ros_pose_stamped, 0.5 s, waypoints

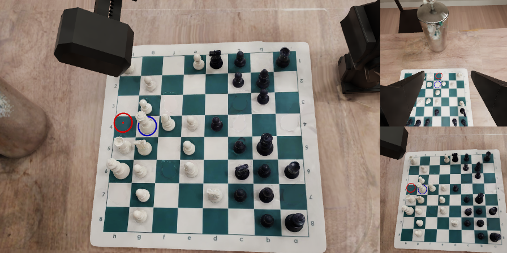R 362 34 252, 60 -1 -80, -3 -100 0, 76. Camera 204 282 575, 12 -34 -93, -99 -1 -13
pose: {position: {x: 0.3618, y: 0.0337, z: 0.2521}, orientation: {x: 0.948, y: -0.015, z: 0.318, w: 0.003}}
gripper: {position: 0.0764}

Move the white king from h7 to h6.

pose: {position: {x: 0.3521, y: -0.0035, z: 0.3078}, orientation: {x: 0.908, y: -0.015, z: 0.418, w: 0.002}}
gripper: {position: 0.0857}
